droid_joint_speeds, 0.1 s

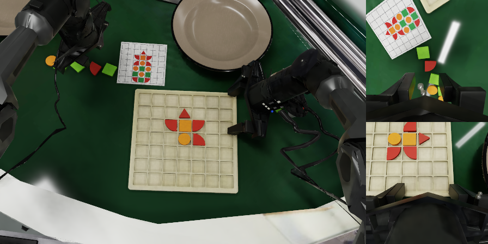R joints 11 123 -77 39 54 72, 368 -108 21, -5 51 -86, 100 10 0, 76. L joints -12 121 -96 -1 66 -78, 428 204 78, 12 -3 -99, -91 40 -12, 36. Camera -7 -1 865, 37 0 -93, 12 -99 5

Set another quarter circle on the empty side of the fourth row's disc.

[0.00, 0.00, 0.00, 0.00, 0.00, 0.00, 0.09, -0.01, 0.00, 0.00, 0.00, 0.00, -0.01, 0.56]
